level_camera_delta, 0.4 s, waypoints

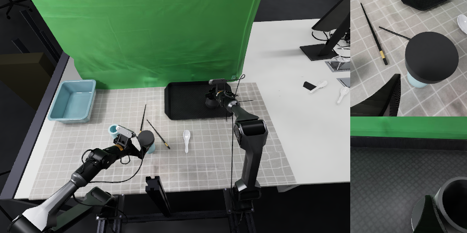R 210 836 707, -7 65 75, 100 0 10, 44. L -187 769 359, 39 71 59, 87 -6 -50, 99. Camera 950, -2 84 54, 100 2 0

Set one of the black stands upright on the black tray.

R503505503502501500536 L495501500504503505501
